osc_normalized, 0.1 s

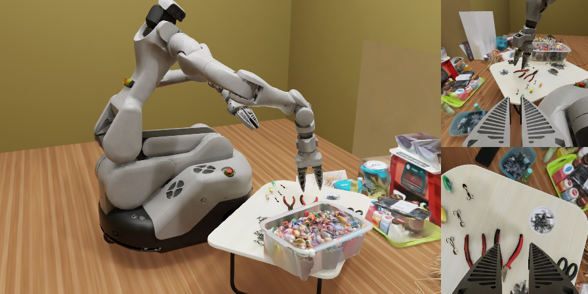R 436 -422 65, 21 4 -98, 84 -52 16, 57. L 380 -36 223, 18 -83 -53, -98 -21 0, 21. Base. Head -54 47. Camera -668 -1881 895, 40 85 -34, 90 -43 0

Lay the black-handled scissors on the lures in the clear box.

[0.058, -0.145, -0.018, 0.036, -0.009, -0.117, -0.07, 0.000, 0.000, 0.000, 0.000, 0.000, 0.000, 0.63, 0.000, 0.000, 0.000, 0.000, 0.000]
